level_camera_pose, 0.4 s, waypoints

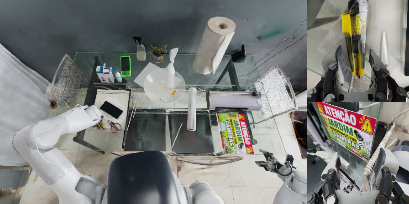R 641 973 123, -14 77 62, -3 62 -78, 70. L -383 1015 347, -16 97 17, 73 0 68, 46. Camera 1069, 0 90 45, 100 0 0
R660743281486577562497562422070 L404754337484597517573500568046

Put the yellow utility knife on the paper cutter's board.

L403748336484597517574500568061
